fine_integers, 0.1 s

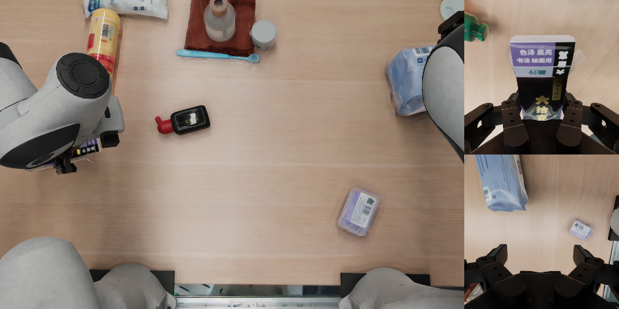R 335 -244 308, 0 1 -100, -100 -2 0, 85. L 289 390 79, -13 46 -88, -96 -27 0, 48. Camera 121 37 900, 19 2 -98, 1 -100 -1
33462,-24411,30797,-22379,21972,176,8499,28869,38970,7914,-22196,16857,5600,4819

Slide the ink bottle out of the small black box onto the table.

33463,-24411,30799,-22378,21972,176,8500,27786,41912,5757,-22375,17274,4933,4789
